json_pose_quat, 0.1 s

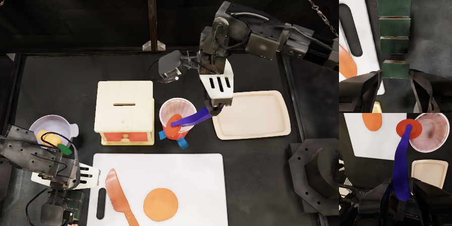R 101 -139 243, -27 1 -96, 96 5 -27, 27. L 0 193 40, 10 2 -99, 11 99 3, 36. Camera -219 -29 866, 44 -2 -90, -2 -100 2
{"right": {"position": [0.101, -0.139, 0.243], "rotation": [0.104, -0.683, -0.717, 0.093], "gripper": 0.027}, "left": {"position": [0.000, 0.193, 0.040], "rotation": [0.050, 0.054, 0.997, 0.013], "gripper": 0.036}}

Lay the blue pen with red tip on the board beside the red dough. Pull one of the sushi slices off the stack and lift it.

{"right": {"position": [0.073, -0.145, 0.199], "rotation": [0.193, -0.574, -0.794, 0.046], "gripper": 0.014}, "left": {"position": [0.013, 0.185, 0.072], "rotation": [0.026, 0.057, 0.998, 0.003], "gripper": 0.022}}
